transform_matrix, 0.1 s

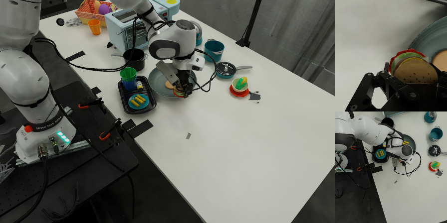R 541 -134 55, 2 0 -100, 15 99 1, 79. Camera 44 -638 791, 39 48 -78, 78 -63 0
matrix: -0.988 0.152 0.019 0.541 0.152 0.988 0.003 -0.134 -0.018 0.006 -1.000 0.055; gripper: 0.079

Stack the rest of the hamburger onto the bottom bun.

matrix: -0.994 0.108 -0.005 0.544 0.108 0.994 0.001 -0.095 0.006 0.001 -1.000 0.064; gripper: 0.038
